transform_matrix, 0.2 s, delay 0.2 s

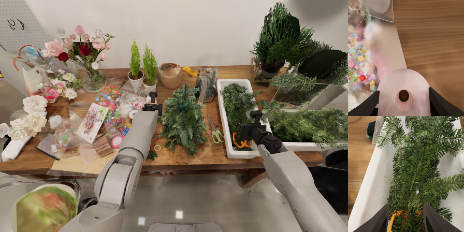R 580 -287 205, 79 8 -60, 10 -100 0, 41. L 780 182 75, 67 -5 -74, -7 -100 0, 53. Base. Head 0 57. Camera 159 58 949, 54 1 -84, 0 -100 -1
right matrix: 0.601 0.099 0.793 0.580 0.058 -0.995 0.081 -0.287 0.797 -0.003 -0.604 0.205; gripper: 0.041
left matrix: 0.742 -0.071 0.667 0.780 -0.055 -0.997 -0.045 0.182 0.668 -0.003 -0.744 0.075; gripper: 0.053
base: 0.000 0.000 0.000
head: 0.000 1.003

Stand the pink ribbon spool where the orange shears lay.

right gripper: 0.046
left matrix: 0.733 -0.087 0.675 0.770 -0.039 -0.996 -0.086 0.180 0.679 0.037 -0.733 0.120; gripper: 0.012
